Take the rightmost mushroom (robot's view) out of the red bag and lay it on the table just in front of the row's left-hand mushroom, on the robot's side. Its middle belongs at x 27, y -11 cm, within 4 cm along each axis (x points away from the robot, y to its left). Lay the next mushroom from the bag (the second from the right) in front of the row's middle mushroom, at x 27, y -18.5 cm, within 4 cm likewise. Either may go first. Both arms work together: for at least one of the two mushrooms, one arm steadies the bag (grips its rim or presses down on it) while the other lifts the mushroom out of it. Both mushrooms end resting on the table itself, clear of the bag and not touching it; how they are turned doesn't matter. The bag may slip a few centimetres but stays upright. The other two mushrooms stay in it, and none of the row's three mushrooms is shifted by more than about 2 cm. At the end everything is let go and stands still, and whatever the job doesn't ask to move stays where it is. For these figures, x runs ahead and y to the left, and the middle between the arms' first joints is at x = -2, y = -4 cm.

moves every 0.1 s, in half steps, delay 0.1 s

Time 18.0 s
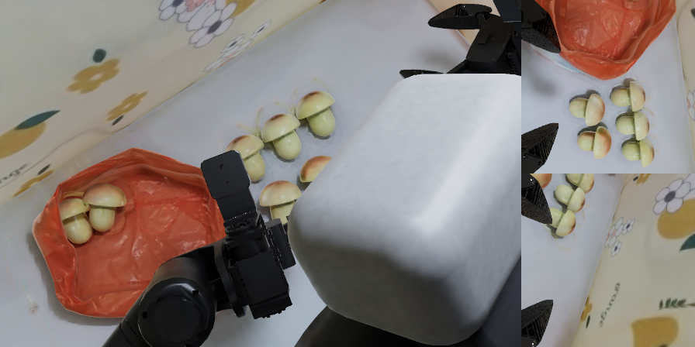C572 R554716373432562540551500586093e627680270 L494726304500592540594486531092e440677218

L452468471
L478484483
L490492497
hold
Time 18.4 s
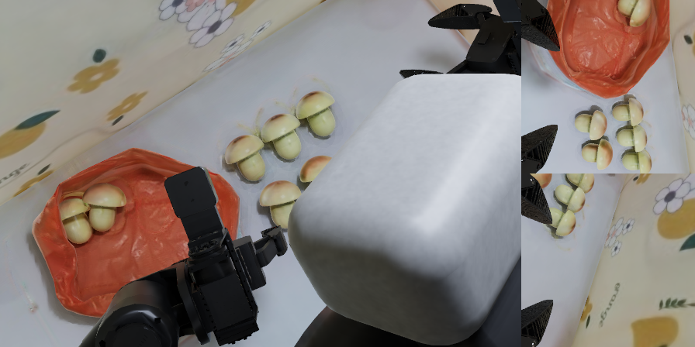C572 R554716373432562540551500586093e627680270 L488722300499591541594487531093e433670213

hold
hold
hold
hold
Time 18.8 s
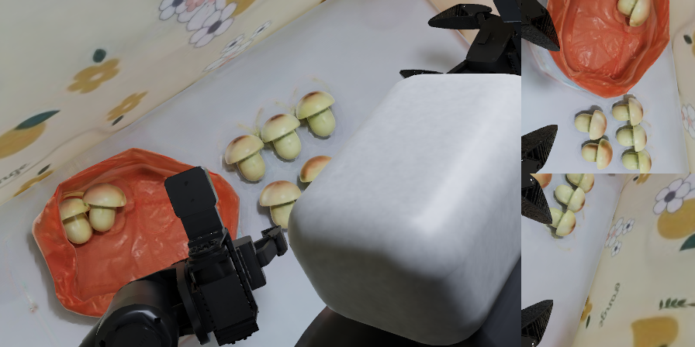C572 R554716373432562540551500586093e627680270 L488722300499591541594487531093e433670213

hold
hold
hold
hold
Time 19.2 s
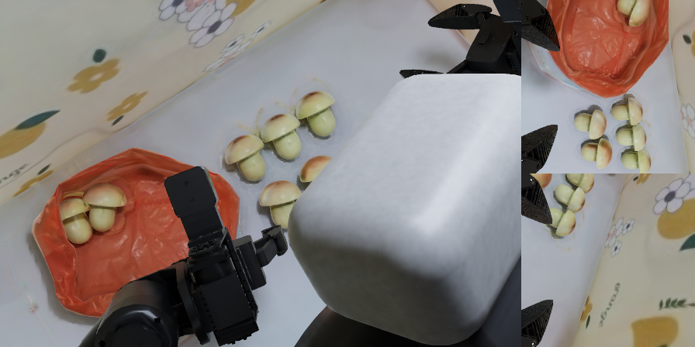C572 R554716373432562540551500586093e627680270 L488722300499591541594487531093e433670213

hold
hold
hold
hold
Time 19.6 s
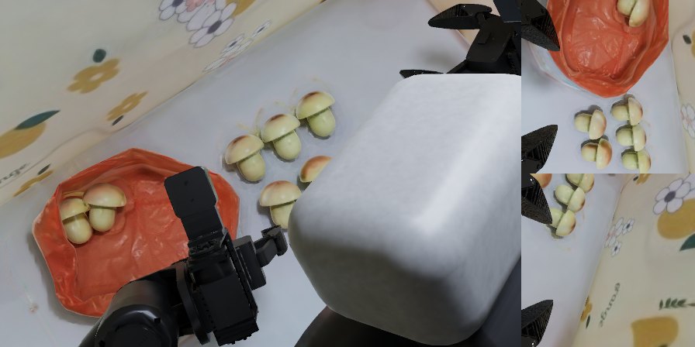C572 R554716373432562540551500586093e627680270 L488722300499591541594487531093e433670213

done
